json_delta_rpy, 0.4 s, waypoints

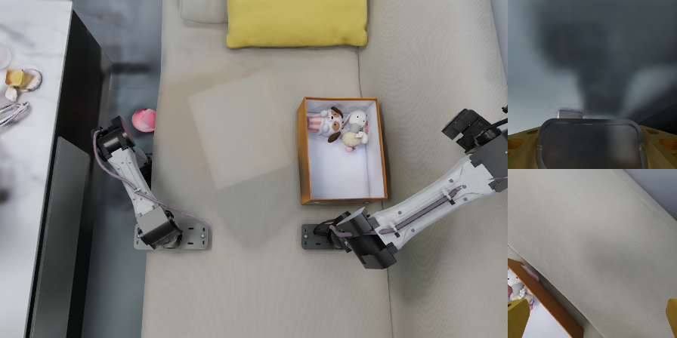R 176 -462 752, 40 -37 -84, -68 -73 0, 94. L 120 330 67, -51 -17 -84, 29 -96 2, 55. Camera -54 2 1478, 23 0 -97, 0 -100 0

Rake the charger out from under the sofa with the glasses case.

{"right": {"position": {"x": 0.0, "y": 0.1, "z": -0.1}, "rotation": {"roll": 0.0, "pitch": 0.0, "yaw": 0.1}}, "left": {"position": {"x": 5.3, "y": 5.7, "z": 4.2}, "rotation": {"roll": 1.4, "pitch": 0.1, "yaw": 0.6}, "grip": 0.16}}
